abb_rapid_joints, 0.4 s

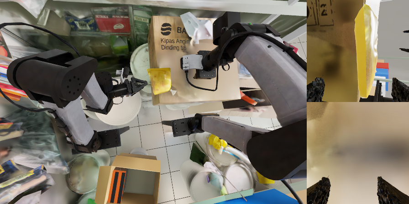R joints -9 78 55 -60 -3 -91, 238 -256 98, 11 3 -99, 99 -13 10, 52. L joints -22 126 18 80 54 -59, 233 -14 13, 18 -95 -26, -8 -27 96, 74. Camera 57 1 564, 15 -10 -98, -15 -99 7
T_ROB_R: MoveAbsJ [-8.5,78.0,54.5,-60.4,-2.6,-91.3], vmax, fine, tool0;
T_ROB_R: g_MoveTo 52.5;
T_ROB_L: MoveAbsJ [-22.1,125.5,17.6,80.1,54.2,-58.8], vmax, fine, tool0;
T_ROB_L: g_MoveTo 74.2;

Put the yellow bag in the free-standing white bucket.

T_ROB_R: g_MoveTo 51.8;
T_ROB_L: MoveAbsJ [-22.3,128.5,17.1,87.6,54.8,-60.6], vmax, fine, tool0;
T_ROB_L: g_MoveTo 75.3;
